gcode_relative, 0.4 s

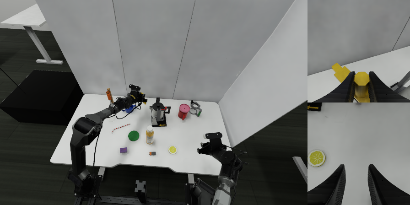R 208 -322 220, 63 14 -77, 23 -97 1, 26. L 537 66 209, 78 -37 -50, -38 -92 11, 15. Camera -116 -43 938, 63 3 -77, 8 -100 3

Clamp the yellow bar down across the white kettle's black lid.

T2 G91 G1 X-46.9 Y-74.0 Z30.5 A0.7 B4.4 C-9.5 S0.0
